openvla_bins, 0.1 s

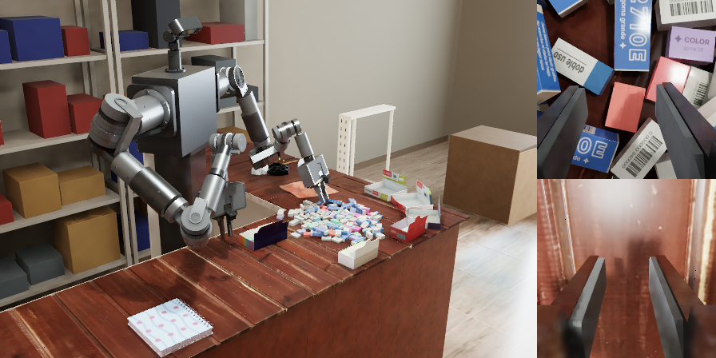R -135 177 1803, 9 97 24, -77 22 -60, 20. L 215 74 2170, 36 92 14, -45 31 -84, 32. Camera 858, 0 -94 -34

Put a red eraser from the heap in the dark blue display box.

128 128 128 128 128 128 59 128 129 127 128 128 128 101
